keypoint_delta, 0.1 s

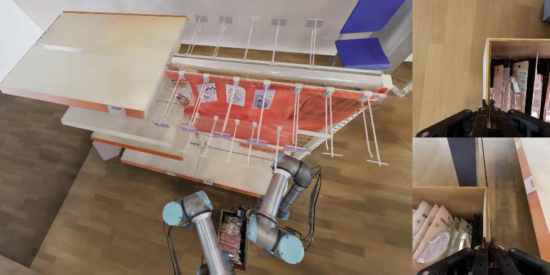R 53 1620 19, -54 84 11, 18 -1 98, 6. L -25 1626 -366, -4 100 3, 15 -2 99, 6. Camera 1763, -11 91 41, 99 12 0

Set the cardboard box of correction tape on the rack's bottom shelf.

R500499500501501505499501495 L500500500499500495501500506
